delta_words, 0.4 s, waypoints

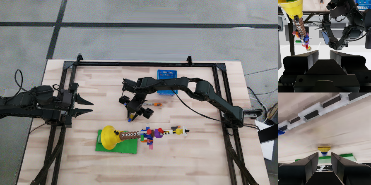R -43 1027 319, -37 70 -61, 85 -1 -52, 24. L -209 795 294, 97 23 -3, 3 0 100, 23. Camera 1045, 0 91 42, 100 0 0

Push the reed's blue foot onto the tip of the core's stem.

R left 4 down 6 near 5 tipaway 0 open 1 L tipaway 0 open 1
